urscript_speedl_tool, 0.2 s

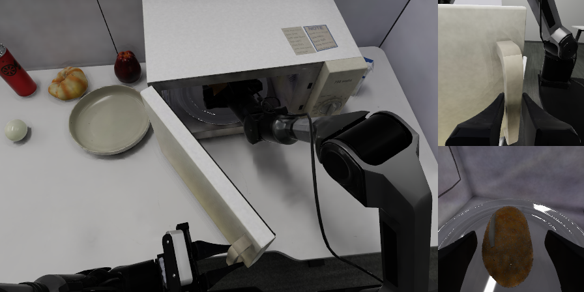R 9 599 507, -36 37 86, 92 0 39, 87. L 23 534 75, 93 24 27, 28 0 -96, 20. Camera 686, 0 88 47, 100 0 0

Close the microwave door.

speedl(in_tool([0.001, -0.002, -0.012, 0.00, 0.00, 0.00]), a=5) # right
rq_move(31) # right
speedl(in_tool([0.000, 0.000, 0.000, 0.00, 0.00, 0.00]), a=5) # left
rq_move(255) # left
